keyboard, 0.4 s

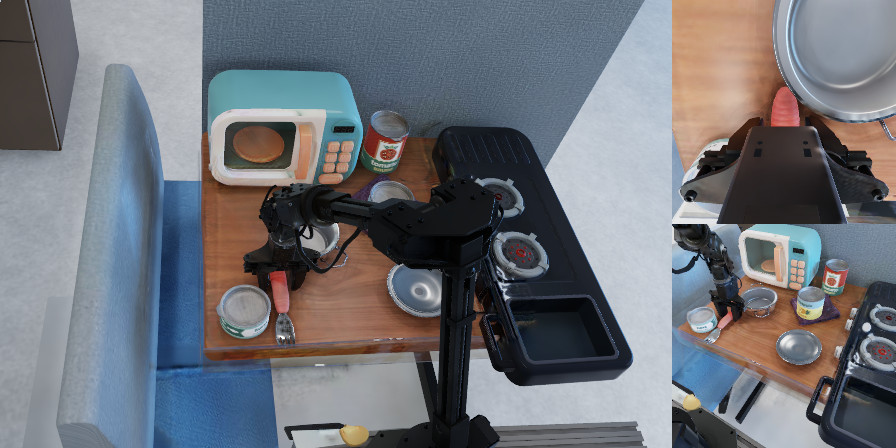R 42 725 505, 1 100 -1, 98 0 18, 33. Camera 743, 13 76 64, 99 -17 0

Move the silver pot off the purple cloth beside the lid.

> d2 f6 s3
